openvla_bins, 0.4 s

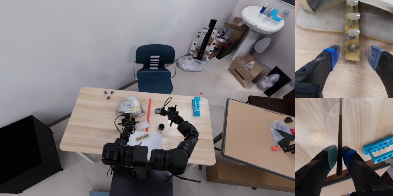R 212 154 1242, 26 31 91, 28 -93 23, 6. L -158 172 1336, -12 -31 94, 99 -10 9, 40. Camera 1254, 3 -53 -85

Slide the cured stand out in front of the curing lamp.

127 129 133 130 128 127 48 127 128 131 127 128 128 0
